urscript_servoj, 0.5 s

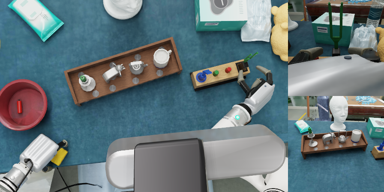R joints 18 -118 39 -84 -39 105 2, 406 -383 121, 96 15 -22, 15 -99 -1, 45, tips -6 65 132, -6 133 139, -14 89 83, -31 89 77, -50 95 73. L joints -22 -76 16 -79 109 65 3, 208 280 15, -17 -20 -96, 78 -63 0, 80, tips -7 45 131, -6 143 139, 6 83 82, 24 84 76, 43 90 74. Camera 210 -16 1111, 15 -2 -99, -12 -99 0
servoj([0.3228, -2.0637, 0.6852, -1.4712, -0.6736, 1.8251, 0.0357]) # right
rq_move(137) # right
set_thumb([-0.006, 0.065, 0.132]) # right
set_index([-0.006, 0.133, 0.139]) # right
set_middle([-0.014, 0.089, 0.083]) # right
set_ring([-0.031, 0.089, 0.077]) # right
set_little([-0.050, 0.095, 0.073]) # right
servoj([-0.3762, -1.3184, 0.2825, -1.3812, 1.9094, 1.1325, 0.0479]) # left
rq_move(46) # left
set_thumb([-0.007, 0.045, 0.131]) # left
set_index([-0.006, 0.143, 0.139]) # left
set_middle([0.006, 0.083, 0.082]) # left
set_ring([0.024, 0.084, 0.076]) # left
set_little([0.043, 0.090, 0.074]) # left

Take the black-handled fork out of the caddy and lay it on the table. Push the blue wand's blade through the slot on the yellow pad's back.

rq_move(141) # right
servoj([-0.3676, -1.3509, 0.2818, -1.3385, 1.9087, 1.1436, 0.0380]) # left
rq_move(56) # left
